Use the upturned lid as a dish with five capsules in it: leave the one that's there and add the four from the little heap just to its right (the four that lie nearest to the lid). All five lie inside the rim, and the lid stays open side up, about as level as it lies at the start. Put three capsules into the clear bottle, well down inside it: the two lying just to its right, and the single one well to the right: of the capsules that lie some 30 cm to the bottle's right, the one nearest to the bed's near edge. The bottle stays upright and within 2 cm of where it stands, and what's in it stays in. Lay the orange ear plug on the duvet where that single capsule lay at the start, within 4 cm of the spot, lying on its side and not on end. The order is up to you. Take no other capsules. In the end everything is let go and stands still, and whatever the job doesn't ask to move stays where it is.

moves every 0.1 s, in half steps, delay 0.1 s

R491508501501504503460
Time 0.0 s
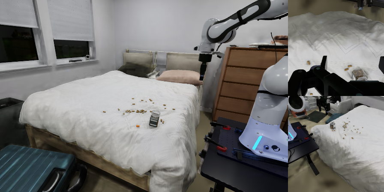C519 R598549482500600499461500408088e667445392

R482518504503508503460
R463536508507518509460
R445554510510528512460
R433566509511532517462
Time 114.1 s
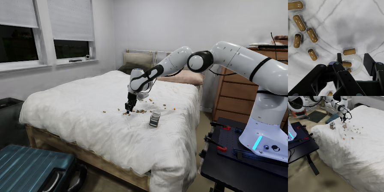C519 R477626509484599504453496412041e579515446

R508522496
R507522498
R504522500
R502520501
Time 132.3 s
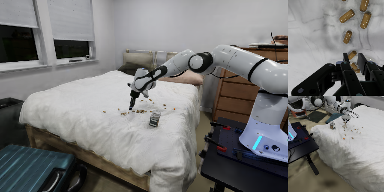C519 R477625523474596507506509401022e584519454

R497504497
R495502496
R496502494
R498502495
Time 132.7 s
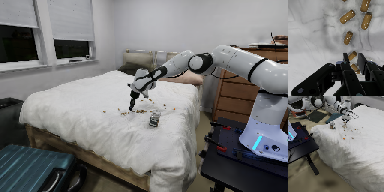C519 R477626523474596507506509401022e584520454

R498502495
R497502497
R499502497
R499502497
R500502496
R498502495
R498502495
R500502496
R500502496
R500502496
R500502496
R500502496
R499502497
R499500497
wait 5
R497498497505496498507
R497498497508490496507
R497496497518480492506
R498496499528472489500
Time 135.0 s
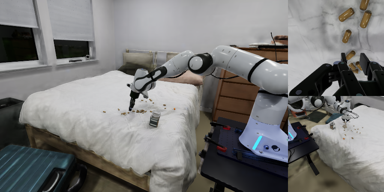C519 R476626522474596507509510401029e584520453

R500494500535466487500
R499490502539464487500
R503488499539462487500
R506484500540460485500
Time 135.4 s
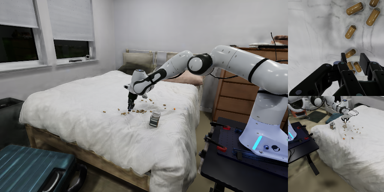C519 R474626521477596517527523406030e582520451

R511482500537462486500
R513482500537462486500
R515484499530470488500
R515488499525474490500
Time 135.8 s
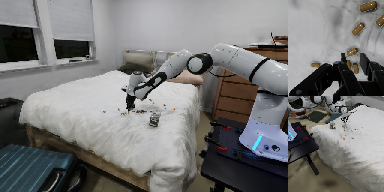C519 R473626521479593530546536419030e579518447

R515492499517484494500
R515498501512490496500
R515496501507494498500
R512494502504496500500
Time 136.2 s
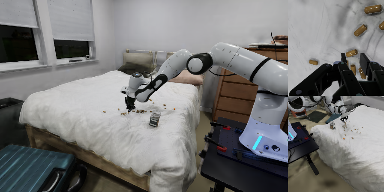C519 R474627520480591535554540426030e578517445

R510490502
R510490502
R508490501
R508490501
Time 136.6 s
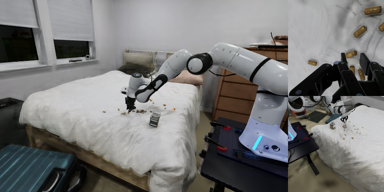C519 R474627520480591535555540427030e578516445

R508490501
R508490501
R508490501
R511490500
R510494497
R506496496
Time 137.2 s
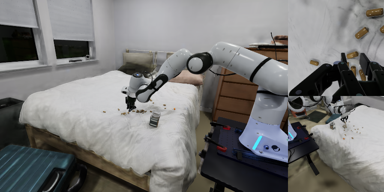C519 R474626521479591536555542428030e578515445

R504498495
R502500494
R501500496
R501500496
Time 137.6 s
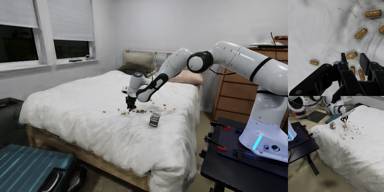C519 R475626521479591536555541428030e578514445

hold
hold
hold
hold
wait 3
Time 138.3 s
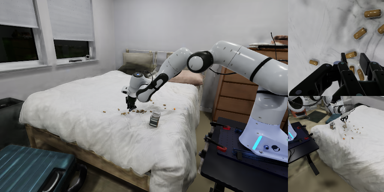C519 R475626521479591536555541428030e578514445

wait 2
R500510500
R500520500
R498528499
R498536499
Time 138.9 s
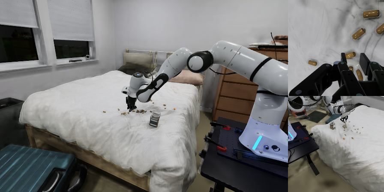C519 R475626520480591536555541428030e578514445

R496538500
R492538504
R490528511
R486520520
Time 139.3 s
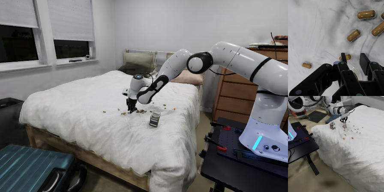C519 R477630519480591536556540427030e578515445

R483514530
R483514534
R484516531
R487516529
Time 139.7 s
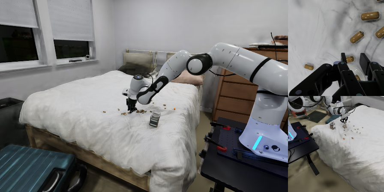C519 R476630521480591537555542428030e578517445

R488516527
R488516526
R490514528
R490516528
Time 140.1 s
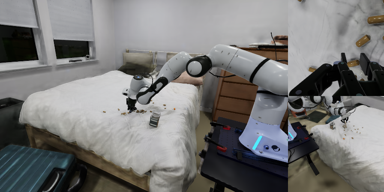C519 R475630524479590538554543428030e578520446

R492516523
R490516516
R490516509
R492516505
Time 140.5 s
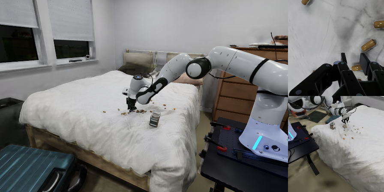C519 R475630527480590539554543428030e578522446

R492514504
R494514504
R494514504
R494514504
R494516504
R495516502
R495516502
R495516502
R495514502
R495514502
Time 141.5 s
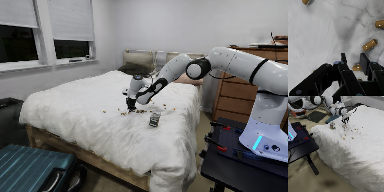C519 R475630527480590539554543428030e578523446

R492510505
R492510505
R492510505
R493510506
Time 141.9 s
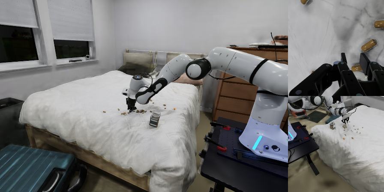C519 R475631527480590538555542428030e579523447

R493510506
R493510506
R494510504
R494510504
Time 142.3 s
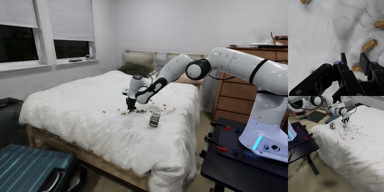C519 R475631527480591537555542428030e579524447

R494510504
R501506498
R507502492
R515496482
R523490472
R518494462
R515496454
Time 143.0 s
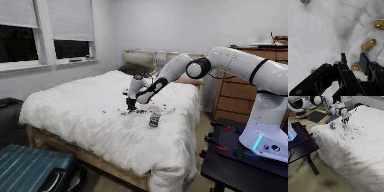C519 R475631526479590537555542428030e579522447

R510498461
R502504471
R498508482
R499508487
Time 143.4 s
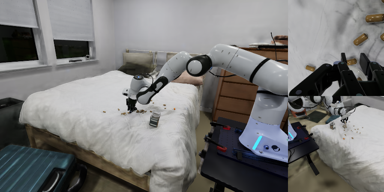C519 R475631523479591536556541428030e578519446

R495508492
R489508494
R486508497
R481510499
R475510504
R477510504
R480508503
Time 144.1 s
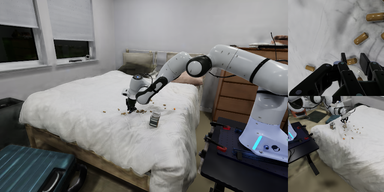C519 R475631523480591536556541428030e578520446

R482508502
R485508501
R487508500
R487508500
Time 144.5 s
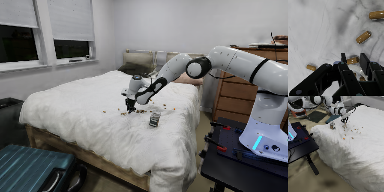C519 R474631523480591537556541428030e578522446

R489506500
R489506500
R489506507
R489506513
R489506519
R489508524
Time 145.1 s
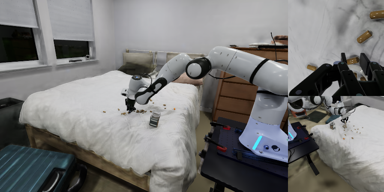C519 R474631523480591537556541428030e578523446

R491506524
R492506527
R494506528
R494506528
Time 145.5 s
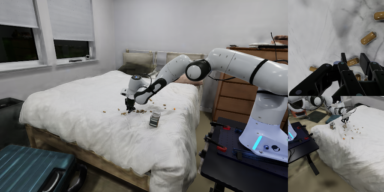C519 R473631525480591537555541427030e578525446

R496506528
R497506531
R499506527
R500506523
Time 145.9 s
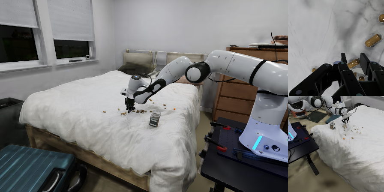C519 R472631527480591536555541427030e579528446

R501506520
R502506518
R503506516
R503506516
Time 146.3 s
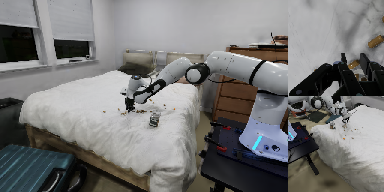C519 R472631528480591537555542427030e579530446

R503504516
R503504514
R503504514
R503504514
R505502508
R508500503
R506498496
R506496489
R505496487
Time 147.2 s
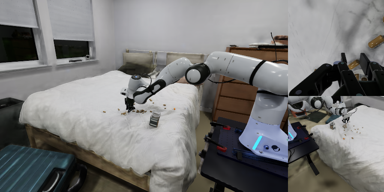C519 R472631528480591537555542427030e579530446

R499498485
R495500485
R494500487
R490500492
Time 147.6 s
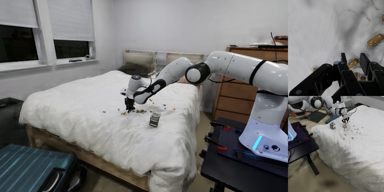C519 R472631527479591536555542428030e579529446

R488502498
R489500500
R489500500
R489500500
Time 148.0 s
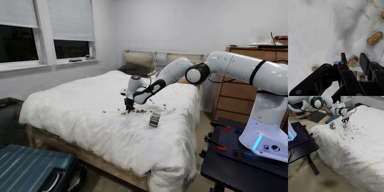C519 R471632526480591536556541428030e578530446

R489500500
R489500500
R492500499
R492500499
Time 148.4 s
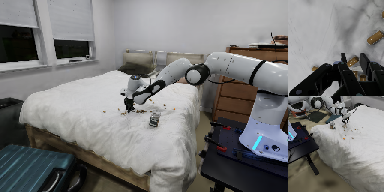C519 R471632526480591536556541428030e578531446

R494500500
R494500500
R494500504
R497500509
R497500514
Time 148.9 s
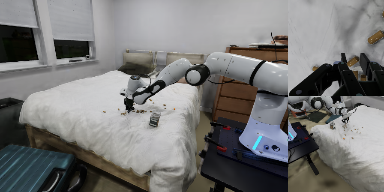C519 R471632526480591537555541428030e578532446

R499500519
R499498519
R502498524
R503498527
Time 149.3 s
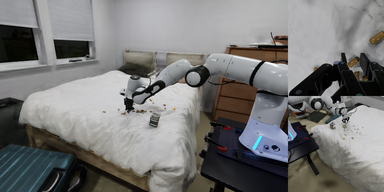C519 R470632527480591537555541427030e579534446

R504498525
R505498527
R507500528
R506500525
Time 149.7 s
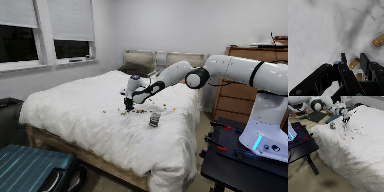C519 R470632528480591536555541427030e579536446

R507500522
R508500520e507516505
R506500517
R506500517
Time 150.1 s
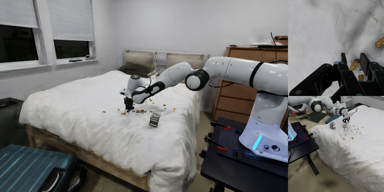C519 R470632529480591536555541427030e580538446

R507500515
R507500515e505506504
R507500515
R507500515
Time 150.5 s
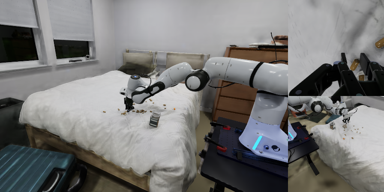C519 R470632529479591536555541427030e580539445

R507500515
R507500515
R507500515
R506500513505496498500
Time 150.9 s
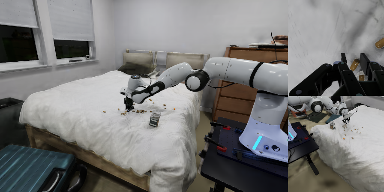C519 R470632529479591536554541427030e580539446

R505498508507492498500
R501498503510486497500e495472502
R499498497514482497500
R498496493515478495500
R498496489515478493500
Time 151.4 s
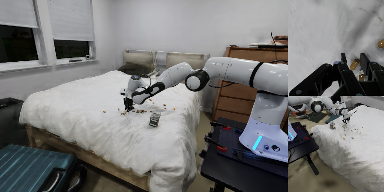C519 R469632529478590537558543430030e580539445

R502496490511484493500
R502496490508486495500
R502498490508488496500
R503502492505490498500
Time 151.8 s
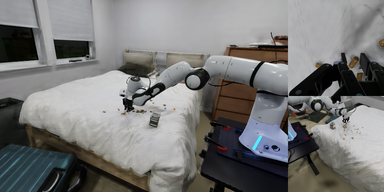C519 R468632528477589540564545438030e579536445

R503506492504492500500
R505504493503494499500
R504504495
R504504495
